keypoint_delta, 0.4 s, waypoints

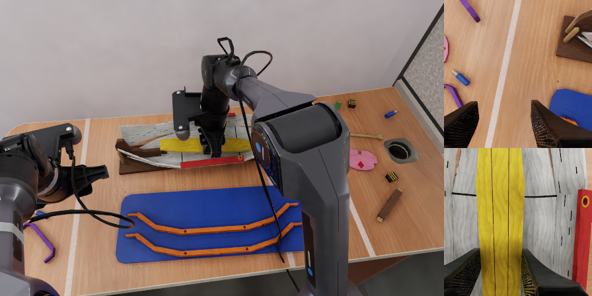R -35 601 424, -17 98 -3, -12 1 99, 39. L -289 527 260, -17 94 29, 93 6 36, 51. Camera 646, 0 83 56, 100 0 0

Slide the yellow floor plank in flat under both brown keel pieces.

R512506503502501513506501486 L500500500496500498504500502
